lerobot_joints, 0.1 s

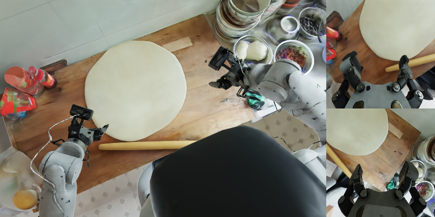R joints -95 -28 107 -136 -25 2 73, 375 -274 257, 56 28 -78, 52 -85 7, 107. L joints 87 -44 -83 -123 48 -13 -59, 410 232 174, 56 -36 -75, -64 -76 -11, 105. Camera 195 27 1023, 18 -8 -98, -41 -91 0
{"right_j1.pos": -95.3, "right_j2.pos": -28.4, "right_j3.pos": 106.8, "right_j4.pos": -135.6, "right_j5.pos": -25.2, "right_j6.pos": 1.9, "right_j7.pos": 72.9, "right_grip.pos": 89, "left_j1.pos": 87.2, "left_j2.pos": -44.1, "left_j3.pos": -82.8, "left_j4.pos": -122.9, "left_j5.pos": 47.6, "left_j6.pos": -13.3, "left_j7.pos": -59.2, "left_grip.pos": 88}

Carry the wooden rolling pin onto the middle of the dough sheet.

{"right_j1.pos": -91.4, "right_j2.pos": -20.7, "right_j3.pos": 95.4, "right_j4.pos": -139.3, "right_j5.pos": -23.5, "right_j6.pos": 4.8, "right_j7.pos": 73.9, "right_grip.pos": 80, "left_j1.pos": 82.0, "left_j2.pos": -39.6, "left_j3.pos": -79.0, "left_j4.pos": -119.8, "left_j5.pos": 43.3, "left_j6.pos": -25.1, "left_j7.pos": -62.2, "left_grip.pos": 80}
